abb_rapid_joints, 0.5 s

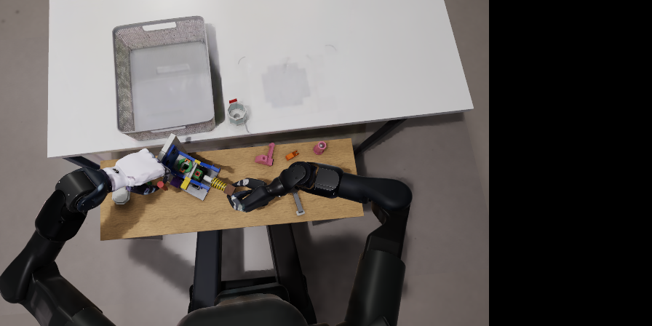R joints -56 -38 80 1 -121 -1 -46, 363 -6 47, 44 52 -74, -84 54 -12, 28, tips -55 89 160, -59 137 172, -48 91 112, -66 101 104, -85 106 97. L joints -54 55 -35 -11 1 -6 -57, 386 165 180, -23 -15 -96, 54 -84 0, 15, tips -5 98 162, -6 142 168, 13 109 112, 26 107 111, 47 108 113. Camera 208 -24 1061, 22 -3 -97, -16 -99 -1
T_ROB_R: MoveAbsJ [-55.9,-37.6,80.0,1.3,-121.5,-0.8,-45.7], vmax, fine, tool0;
T_ROB_R: g_MoveTo 27.7;
T_ROB_R: Set_thumb [-54.6,89.4,159.8];
T_ROB_R: Set_index [-59.0,137.2,172.0];
T_ROB_R: Set_middle [-48.0,90.7,112.0];
T_ROB_R: Set_ring [-65.8,100.6,103.9];
T_ROB_R: Set_little [-84.5,105.7,96.6];
T_ROB_L: MoveAbsJ [-54.1,54.9,-35.2,-10.9,1.5,-6.2,-57.3], vmax, fine, tool0;
T_ROB_L: g_MoveTo 14.6;
T_ROB_L: Set_thumb [-4.5,98.3,161.7];
T_ROB_L: Set_index [-5.7,142.1,168.1];
T_ROB_L: Set_middle [12.7,109.1,112.4];
T_ROB_L: Set_ring [26.4,106.5,111.1];
T_ROB_L: Set_little [46.8,108.4,113.3];

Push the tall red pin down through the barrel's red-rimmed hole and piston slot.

T_ROB_R: MoveAbsJ [-56.5,-36.2,80.0,2.7,-121.2,-1.0,-46.0], vmax, fine, tool0;
T_ROB_R: g_MoveTo 0.0;
T_ROB_R: Set_index [-59.0,136.8,171.9];
T_ROB_R: Set_middle [-48.0,90.7,111.9];
T_ROB_L: g_MoveTo 0.0;
T_ROB_L: Set_thumb [-4.5,98.0,161.8];
T_ROB_L: Set_index [-5.7,142.0,168.1];
T_ROB_L: Set_middle [12.6,109.2,112.4];
